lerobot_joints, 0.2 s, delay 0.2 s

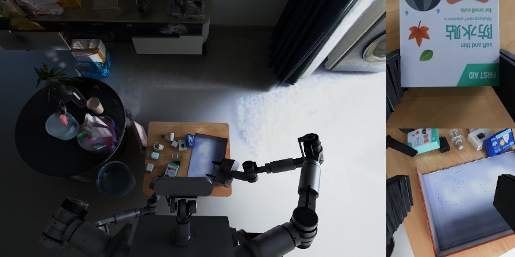R joints 15 41 -16 -107 14 34 60, 309 -143 207, 27 58 -77, 90 -44 -1, 72. L joints 41 94 -48 -54 51 42 -80, 291 116 23, 58 -21 -79, -35 -94 -1, 66. Camera 63 -20 1529, 35 -1 -94, 2 -100 1
{"right_j1.pos": 15.2, "right_j2.pos": 41.4, "right_j3.pos": -16.3, "right_j4.pos": -106.8, "right_j5.pos": 13.6, "right_j6.pos": 34.5, "right_j7.pos": 60.1, "right_grip.pos": 100, "left_j1.pos": 41.5, "left_j2.pos": 93.9, "left_j3.pos": -48.0, "left_j4.pos": -54.3, "left_j5.pos": 50.6, "left_j6.pos": 42.2, "left_j7.pos": -79.7, "left_grip.pos": 92}

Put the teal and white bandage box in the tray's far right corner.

{"right_j1.pos": 15.2, "right_j2.pos": 41.4, "right_j3.pos": -16.3, "right_j4.pos": -106.8, "right_j5.pos": 13.6, "right_j6.pos": 34.5, "right_j7.pos": 60.1, "right_grip.pos": 100, "left_j1.pos": 42.6, "left_j2.pos": 90.8, "left_j3.pos": -46.6, "left_j4.pos": -66.3, "left_j5.pos": 39.4, "left_j6.pos": 46.2, "left_j7.pos": -61.3, "left_grip.pos": 36}
